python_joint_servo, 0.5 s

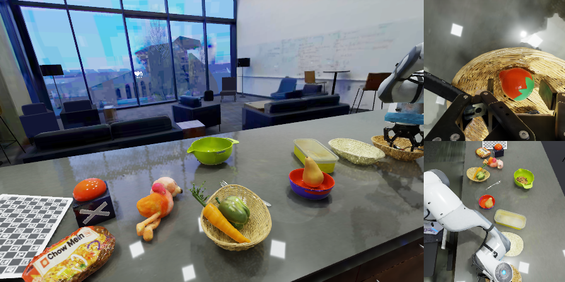R joints -16 30 -28 -104 16 128 22, 478 -421 35, -6 0 -100, 96 29 -6, 62. Camera 2 608 421, 88 -31 -35, -35 -93 -5
arm.servo_j([-0.277, 0.523, -0.480, -1.820, 0.276, 2.242, 0.382])
arm.gripper.move(0.062)

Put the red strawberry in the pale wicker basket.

arm.servo_j([-0.300, 0.519, -0.455, -1.848, 0.318, 2.293, 0.329])
arm.gripper.move(0.018)
